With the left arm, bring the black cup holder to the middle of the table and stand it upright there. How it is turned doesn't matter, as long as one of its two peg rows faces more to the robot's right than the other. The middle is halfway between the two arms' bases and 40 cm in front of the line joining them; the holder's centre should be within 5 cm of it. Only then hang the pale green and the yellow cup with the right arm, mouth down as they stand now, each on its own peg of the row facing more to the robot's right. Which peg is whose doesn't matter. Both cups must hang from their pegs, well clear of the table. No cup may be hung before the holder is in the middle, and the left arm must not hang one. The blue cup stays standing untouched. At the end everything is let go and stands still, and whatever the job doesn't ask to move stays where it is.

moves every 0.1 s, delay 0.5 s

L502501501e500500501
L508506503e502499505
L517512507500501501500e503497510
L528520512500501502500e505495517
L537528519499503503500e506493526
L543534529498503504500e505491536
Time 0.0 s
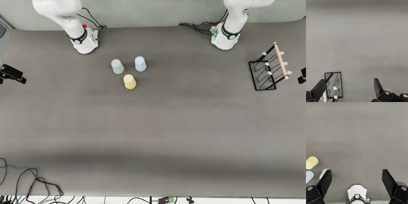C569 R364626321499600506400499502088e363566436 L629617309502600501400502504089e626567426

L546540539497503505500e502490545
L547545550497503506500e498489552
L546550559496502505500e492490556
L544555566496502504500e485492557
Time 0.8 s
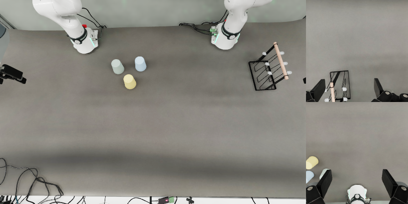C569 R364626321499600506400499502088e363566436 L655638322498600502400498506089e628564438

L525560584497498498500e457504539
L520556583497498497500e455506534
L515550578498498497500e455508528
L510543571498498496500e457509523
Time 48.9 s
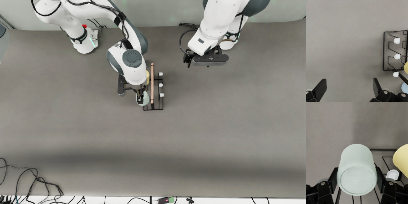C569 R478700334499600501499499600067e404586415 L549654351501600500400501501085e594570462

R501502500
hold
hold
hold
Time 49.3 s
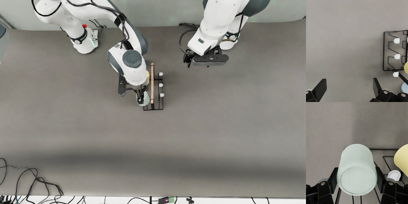C569 R479701334500600500499500600067e404586414 L549654351501600500400501501085e594570462

hold
hold
R500499499500500500514
R500499499500500500509
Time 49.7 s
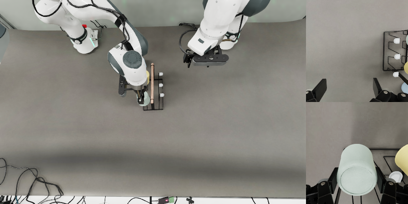C569 R479702334500600500500500600067e404586414 L549654351501600500400501501085e594570462

R500499499500500500509
hold
hold
hold
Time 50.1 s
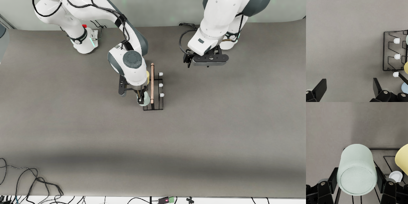C569 R479702334500600500500500600067e404586414 L549654351501600500400501501085e594570462

hold
hold
hold
hold
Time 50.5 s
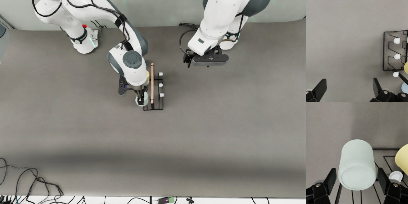C569 R479702334500600500500500600076e404586414 L549654351501600500400501501085e594570462

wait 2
R499494500
R499488500
R499474501
R498463502
R497450503501500501513
R496443503501500501513
R484437503501500501512
R473435502
R459436502
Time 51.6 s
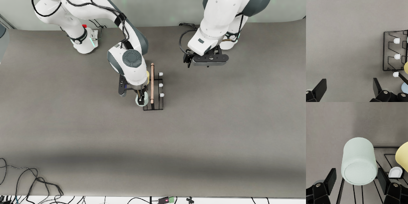C569 R480695333501600500500500600076e403584415 L549654351501600500400501501085e594570462

R450438502
R442441502
R438444504499498502500
R452464505499497502500
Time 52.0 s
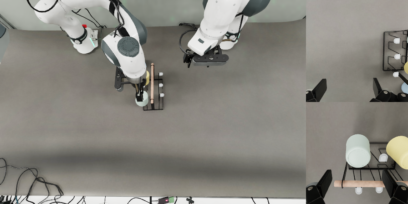C569 R479679333501600501501499600088e399580419 L549654351501600500400501501085e594570462

R468483506499497503500
R481499506499497503500
R489508505499497504500
R490509503499497504500
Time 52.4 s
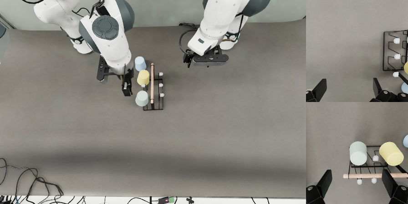C569 R466659332502600501503499600088e390574424 L549654351501600500400501501085e594570462

R492507501499497503500
R494503500499498502500
R496501499
R497499499
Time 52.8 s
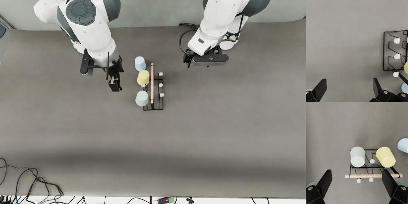C569 R460653334503600501503499600088e385571427 L549654351501600500400501501085e594570462

R498498499
R499498500
hold
hold
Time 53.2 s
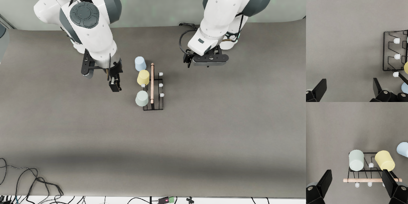C569 R458655334500600501501499600088e385571427 L549654351501600500400501501085e594570462

hold
hold
hold
hold
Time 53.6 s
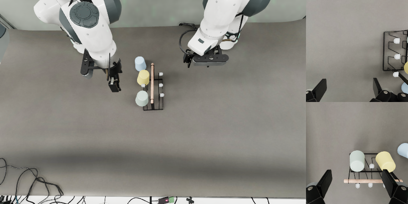C569 R458655334500600501501499600088e385571428 L549654351501600500400501501085e594570462

hold
hold
hold
hold
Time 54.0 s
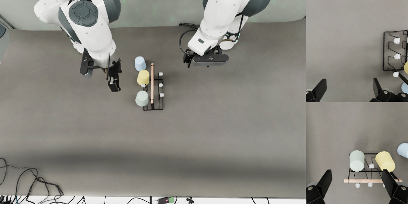C569 R458655334500600500500500600088e385571428 L549654351501600500400501501085e594570462

hold
hold
hold
hold
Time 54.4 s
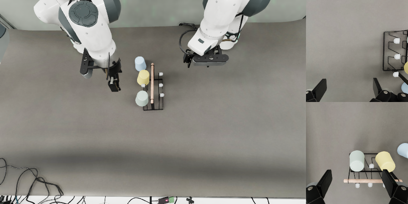C569 R458655334500600501500499600088e385571428 L549654351501600500400501501085e594570462

hold
hold
hold
hold
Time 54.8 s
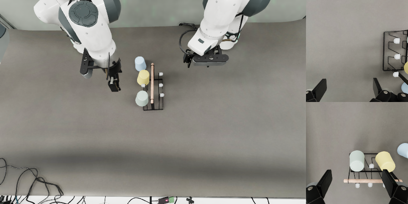C569 R458655334500600501500499600088e385571428 L549654351501600500400501501085e594570462

done
